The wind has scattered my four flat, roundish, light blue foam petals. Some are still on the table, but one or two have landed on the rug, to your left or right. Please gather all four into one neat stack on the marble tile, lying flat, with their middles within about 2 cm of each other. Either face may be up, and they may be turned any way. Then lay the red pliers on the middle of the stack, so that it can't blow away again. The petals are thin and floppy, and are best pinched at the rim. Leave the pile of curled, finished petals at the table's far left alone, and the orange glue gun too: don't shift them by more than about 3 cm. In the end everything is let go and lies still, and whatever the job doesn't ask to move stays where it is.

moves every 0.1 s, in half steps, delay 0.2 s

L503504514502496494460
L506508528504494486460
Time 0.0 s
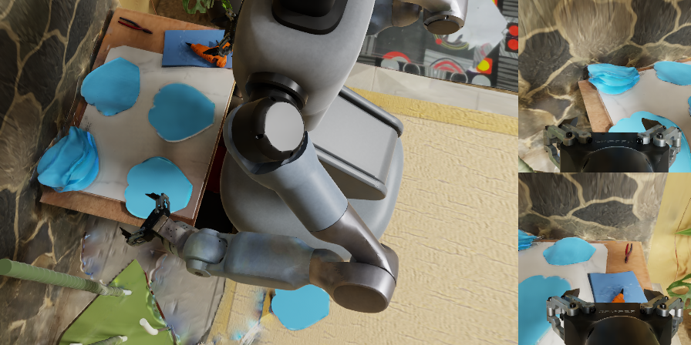C573 R460808443420558513517501599104e604732416 L419806315429554545555504583103e554729270

L508510553509490479460
L509512563510486473464
L511512574514484471477
L507510574513484473487
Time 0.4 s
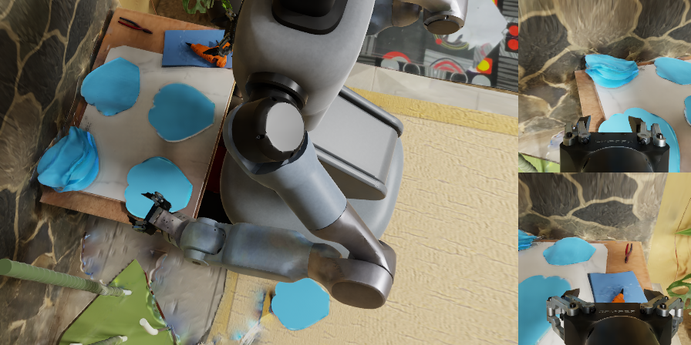C573 R460808443420558513517501599104e604732416 L421809321434562542550494587058e554732272

L507512569510486473500e469542518
L506512564509486472500e437520461
L509518556495490471500
L510520554485494471500
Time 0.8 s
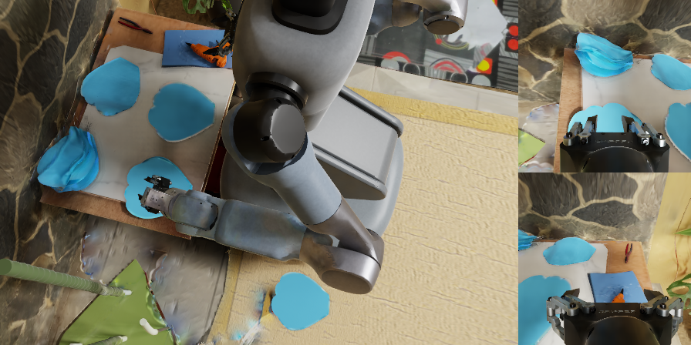C573 R460808443420558513517501599104e604732416 L423812334443572539535478591041e547740276

L512520555483498472500e328506423
L510518554483498472500e336520466
L505518547483496472500
L503520547483494472500
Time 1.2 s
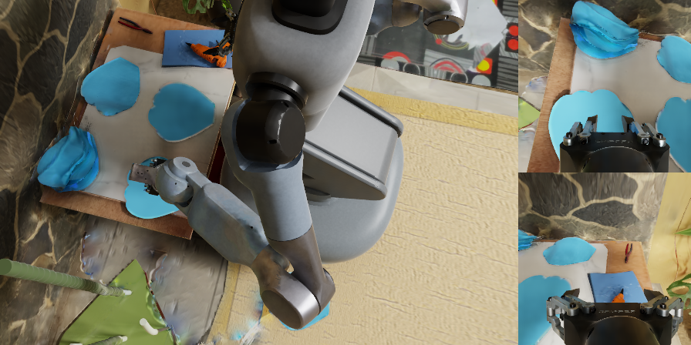C573 R460808443420558513517501599104e604732416 L426817343459587528522479595041e521741262

L500520548483492472500e390552559
L498518544486494474500e401542560
L493510529491496485500
L494510520492496487500
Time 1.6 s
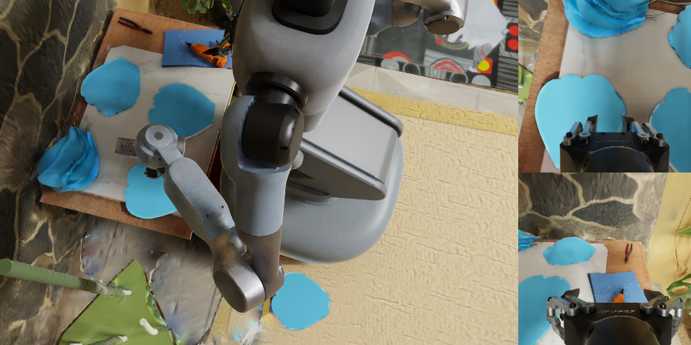C573 R460808443420558513517501599104e604732416 L429822352480597514512488599041e497750269

L504512519493496486500e438504522
L500512522493496488500e426490511
L495510508491498492500
L499508509494500491500
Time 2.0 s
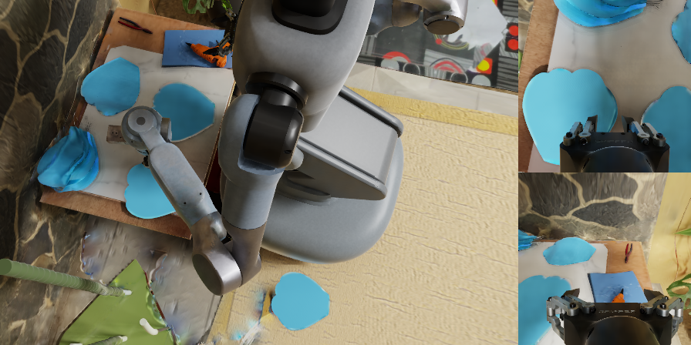C573 R460808443420558513517501599104e604732416 L429824356489599508508493599041e485752275

L500506507494498491500e422466495
L497506508493498493500e418462497
L496508509493498493500
L498506506494500494500
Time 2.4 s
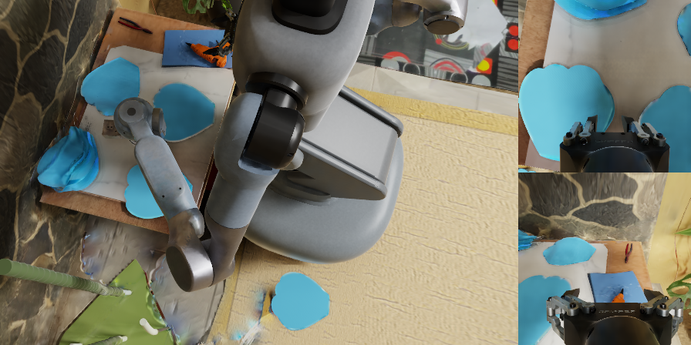C573 R460808443420558513517501599104e604732416 L430826359496600504506496600041e472748276

Le468482498
Le480484494
L498500496
hold
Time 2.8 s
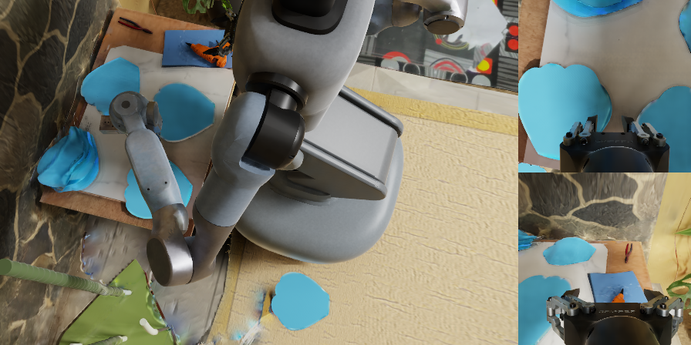C573 R460808443420558513517501599104e604732416 L430826359498600502506498600041e465745276

hold
L498506499
L498512499
L498510499e475478491
L500512500e466470490
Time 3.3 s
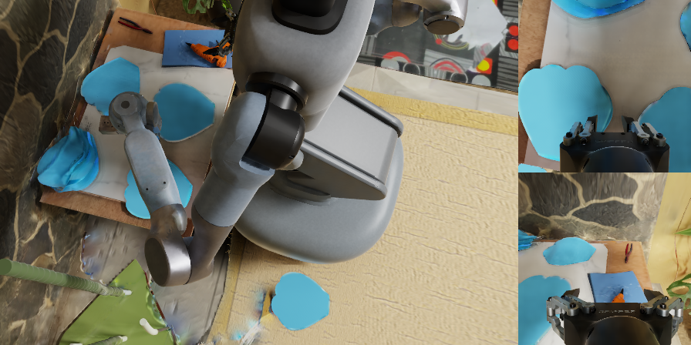C573 R460808443420558513517501599104e604732416 L429827359498600502506498600041e464744276

L493512496
L497510498
L498510499e474478495
L496512502e469474496
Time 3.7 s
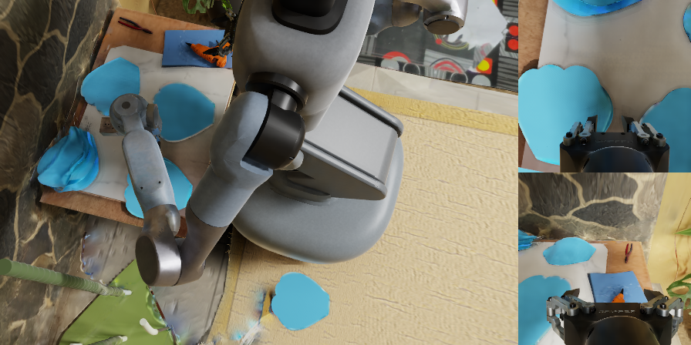C573 R460808443420558513517501599104e604732416 L429829359499600502506498600041e459741275

L493508496
L497510498
L498512499
L498510499e479480499
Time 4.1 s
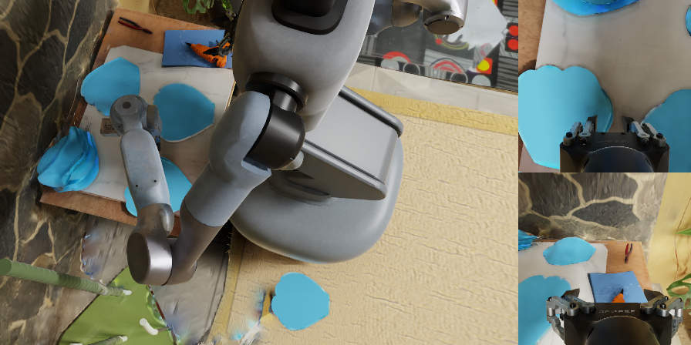C573 R460808443420558513517501599104e604732416 L429831360499600502506498600041e456738275

L502508501e475478498
L495508497
L499508497
L499508497
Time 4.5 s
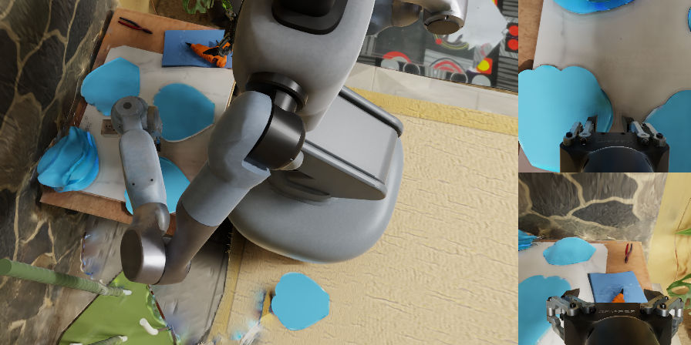C573 R460808443420558513517501599104e604732416 L429833360499600502506498600041e453736275

L500508500e486486500
L500510500e483484501
L500500500
L500500500
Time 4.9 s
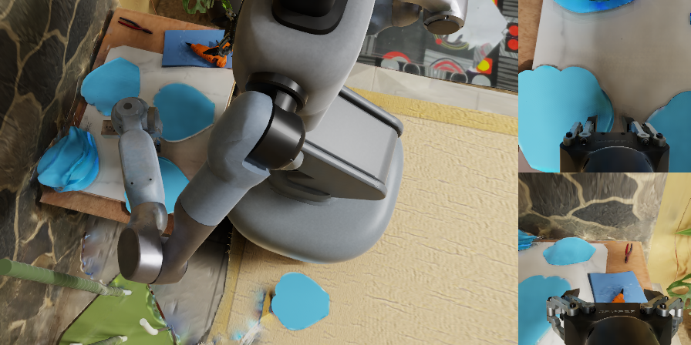C573 R460808443420558513517501599104e604732416 L428834360498600502506498600041e452735275

L500498500
hold
L501500498500500500460
L501500498500500500460
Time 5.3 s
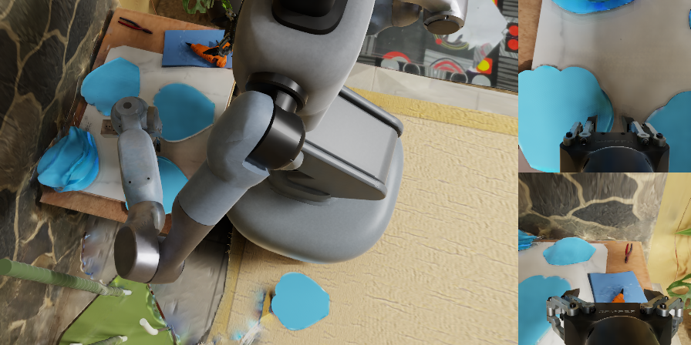C573 R460808443420558513517501599104e604732416 L428834360498600502506498600041e451734275

L500500500500500500471
L500500500500500500490
L500500500500500500491
L500500500500500500491
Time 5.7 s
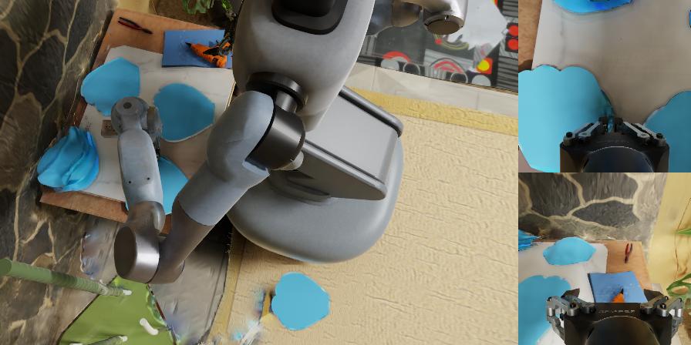C573 R460808443420558513517501599104e604732416 L429834360498600502506498600009e451734275

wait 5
L503478509507500500491
L504458519516500501491
L508438546523500501491
L517432566527500499491
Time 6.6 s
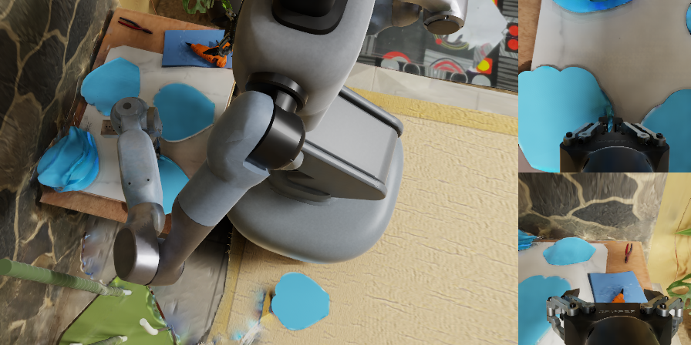C573 R460808443420558513517501599104e604732416 L429831361499600505506495600009e451733274

L522452576522502500491
L522474569512502500491
L526486570508502498491
L524488569508500498491
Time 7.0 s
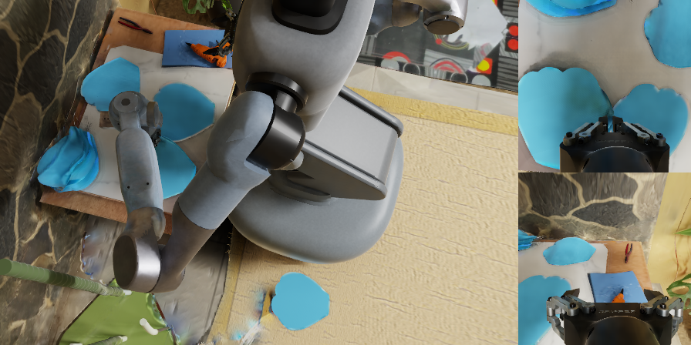C573 R460808443420558513517501599104e604732416 L432821373499598520506480598009e452731272

L523488570507500500491
L524488569507500500491e484514540
L522492569509500501491e484514540
L519496570509502501491
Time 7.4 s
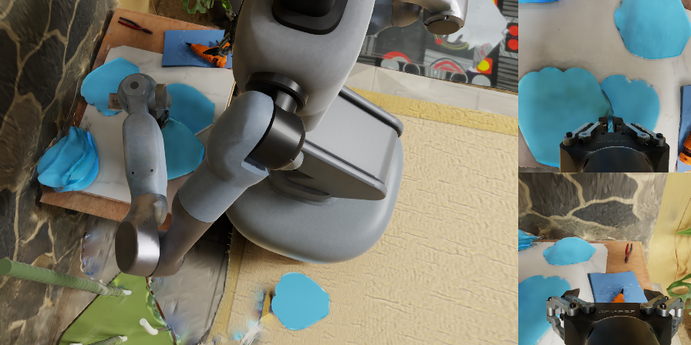C573 R460808443420558513517501599104e604732416 L437818387500597526505474597009e450736280

L521498566507502500491
L513510564
L508524565
L507528559
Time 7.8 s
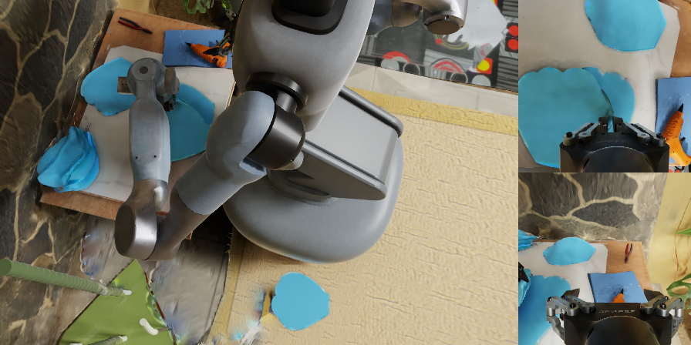C573 R460808443420558513517501599104e604732416 L441817401500595531506469595009e448740288

L504534545496500499491
L500536533490500501491
L498534525489500502491
L499526523492500502491e483496544
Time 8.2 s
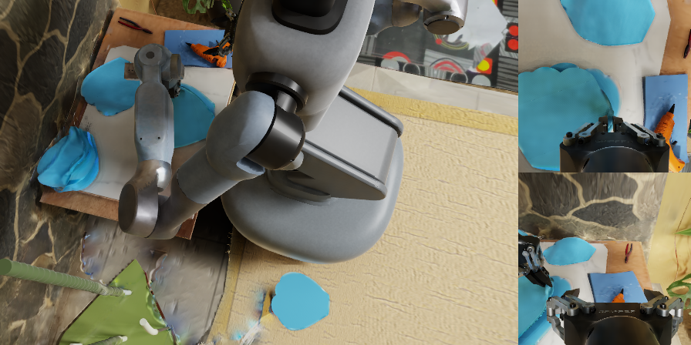C573 R460808443420558513517501599104e604732416 L443823411500596529506471595009e447744300

L499522516493500500491e480490535
L496512509
L498510506494500501491
L498512506493500500491
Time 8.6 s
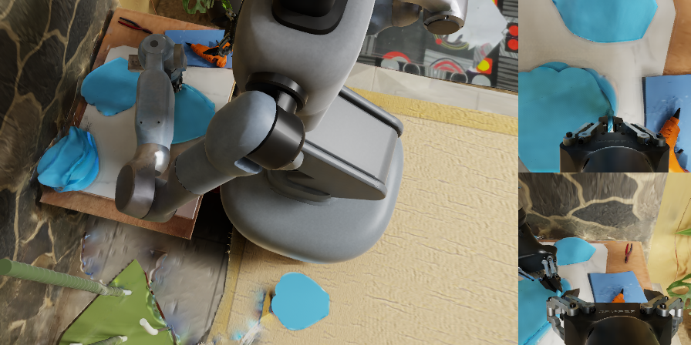C573 R460808443420558513517501599104e604732416 L443828416499597524506476597009e444744308

L501512510493500500491
L498514506493500500491e481486526
L500514507494500501491e478482526
L495512504493500503491
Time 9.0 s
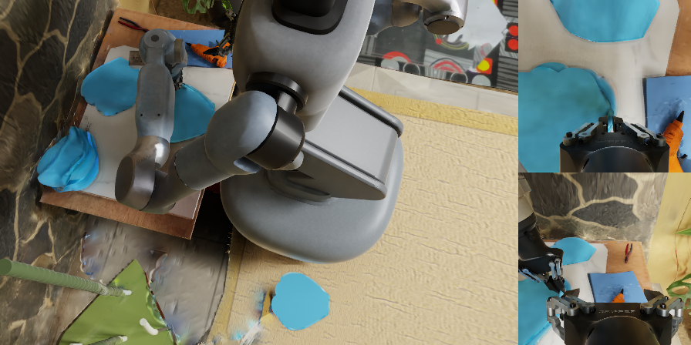C573 R460808443420558513517501599104e604732416 L443830417500598520506480598009e444744313

L499506502
hold
hold
hold
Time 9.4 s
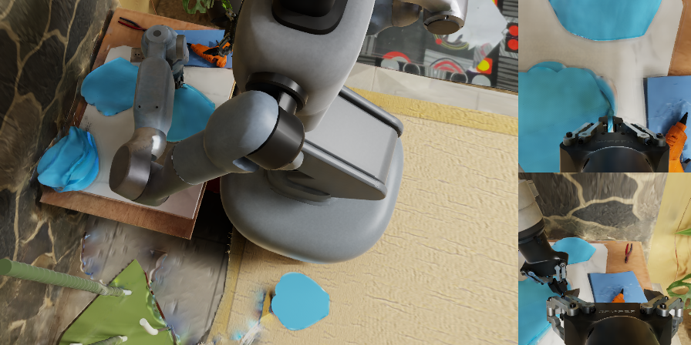C573 R460808443420558513517501599104e604732416 L443832418499599517506483598009e441743317

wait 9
L500500500500500500518
L500498500500500500518
L500490500500500500515
L502482501503500499505e481480497
L504454486e473468480
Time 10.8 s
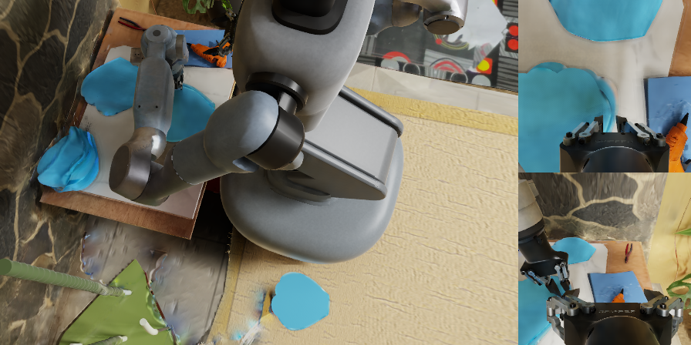C573 R460808443420558513517501599104e604732416 L442832417499599516506484599023e441742316

L504430464
L510442449499500502500
L512464438
L510482437500498500500e488470442
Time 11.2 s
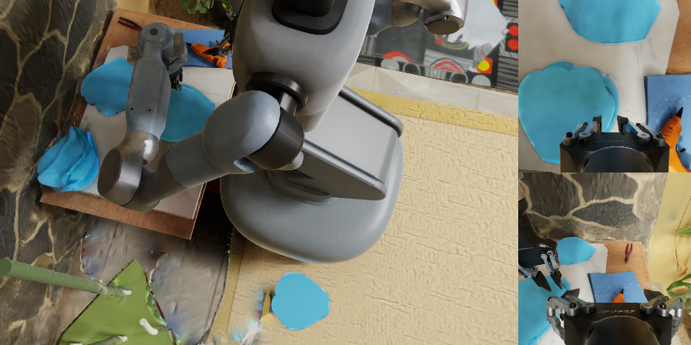C573 R460808443420558513517501599104e604732416 L443822413499599517505483598026e437737311

L511492436e491466441
L507496431500498500500
L510500423
L511500450
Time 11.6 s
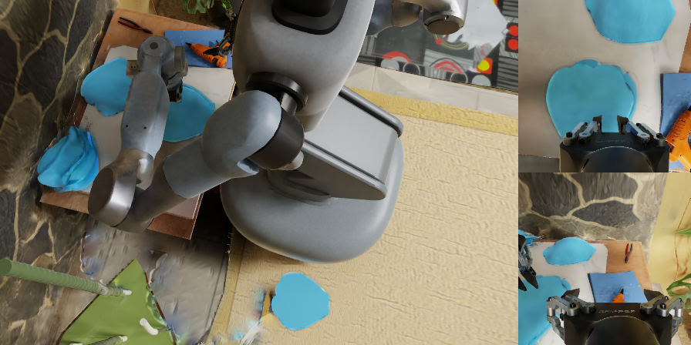C573 R460808443420558513517501599104e604732416 L445819400498599517504483599026e436732299

L511498450498498499500
L510494437e505468446
L509494427e508462436
L509490427499498502500
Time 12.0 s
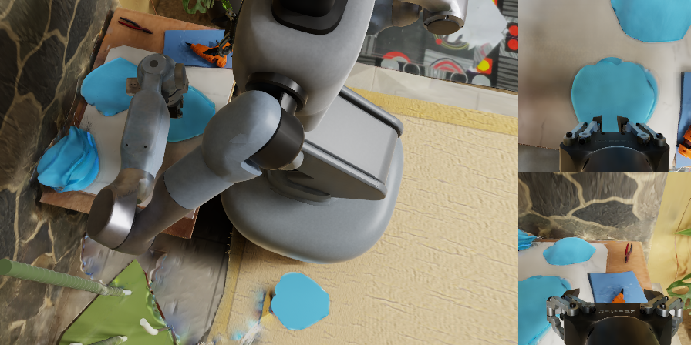C573 R460808443420558513517501599104e604732416 L446818386499599516502484599026e438727286

L511490428
L513490429500498500500
L514490431498498499500
L513490429
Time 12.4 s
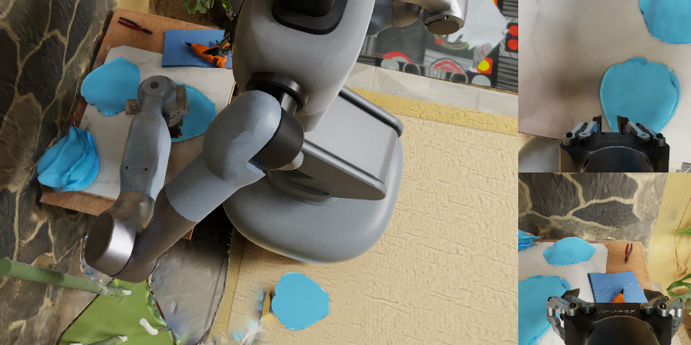C573 R460808443420558513517501599104e604732416 L447816372498599515500485599026e442720273

L512490431500498500500
L513490429500496500500
L514490428
L513492429498498499500
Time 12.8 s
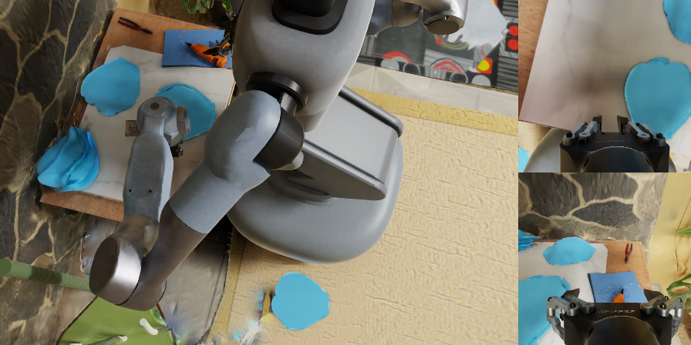C573 R460808443420558513517501599104e604732416 L448815360498599515499485599026e447713263

L513492429
L513490429498498499500
L513490429
L513492432500496500500
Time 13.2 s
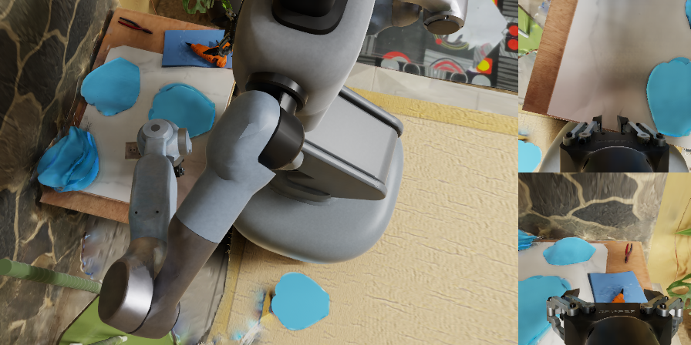C573 R460808443420558513517501599104e604732416 L450813346498599514497486599026e455704252

L515492429
L517494430
L521496432498498499500
L524498430497496498500
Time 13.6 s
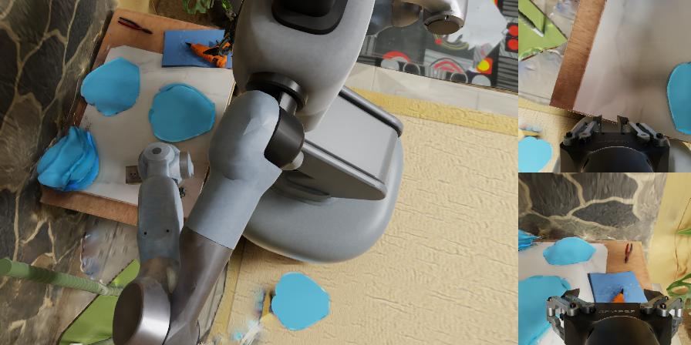C573 R460808443420558513517501599104e604732416 L452811330497599514495485599026e466692243

L524498434
L527500437496496495500
L532504433495492492500
L531506439495492492500
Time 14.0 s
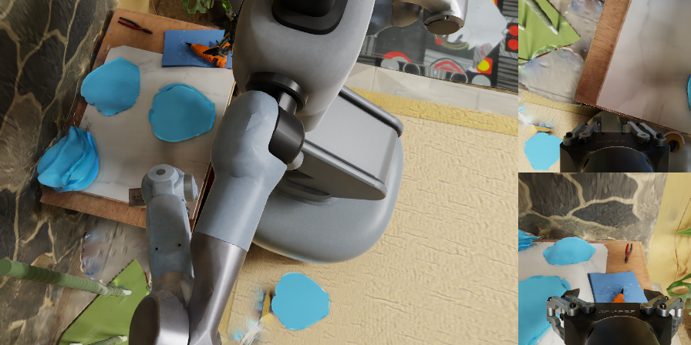C573 R460808443420558513517501599104e604732416 L455810319498599513493487599026e474683239

L535510439492492490500
L544512440493492488500
L543514442493492488500
L546520444492490487500
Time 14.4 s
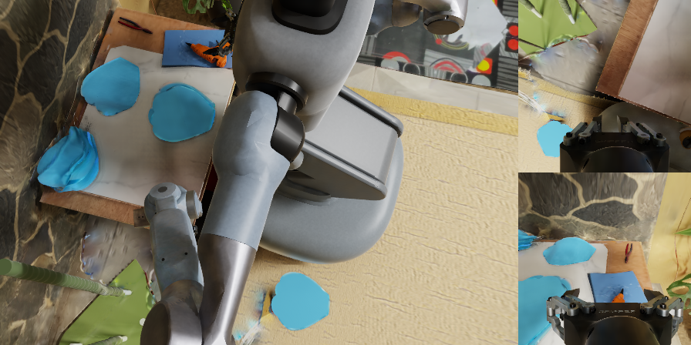C573 R460808443420558513517501599104e604732416 L461811307503599510487491599026e480676237

L549526451492490487500
L548526455492492490500
L548532460494492491500
L551540462494492491500
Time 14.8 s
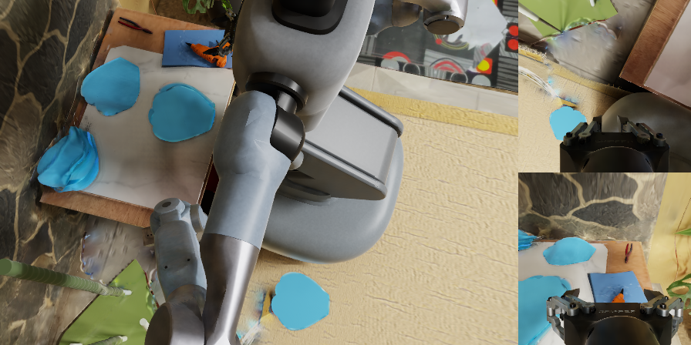C573 R460808443420558513517501599104e604732416 L470815297511599505481497598026e481674237

L546538466495492492500
L546540473496494495500
L548548474496496499500
L548546479497496498500
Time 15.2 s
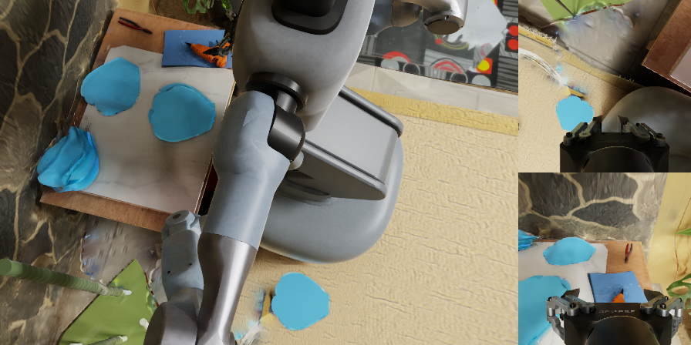C573 R460808443420558513517501599104e604732416 L479823291515599502475502597026e479677237

L549548480
L545554482497496501500
L549552484496496499500
L550554485497496498500
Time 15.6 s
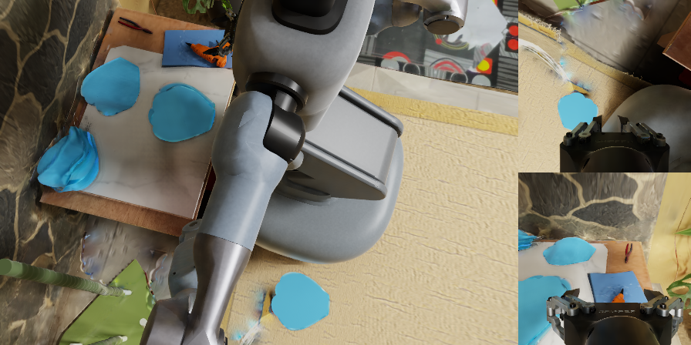C573 R460808443420558513517501599104e604732416 L486832288515599502473503596026e476682238

L546558487498496499500
L547556483497496498500e504552505
L549556484497496498500e509554504
L549558487496496499500
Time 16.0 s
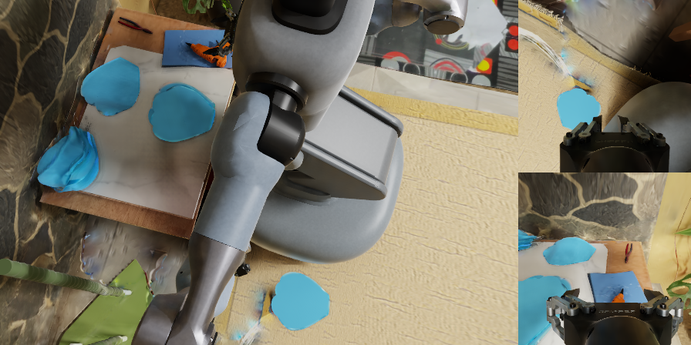C573 R460808443420558513517501599104e604732416 L496845286516599500470504595026e472693241

L546556487496496499500
L544558488
L543560485498496499500
L541558484496496499500
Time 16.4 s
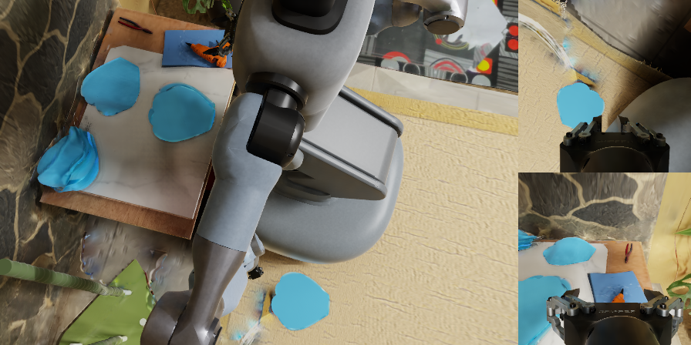C573 R460808443420558513517501599104e604732416 L503855285516599499467506594026e473702242

L539560485496496499500
L539562487498496499500
L536560485496496499500
L533562483496496502500e531552515
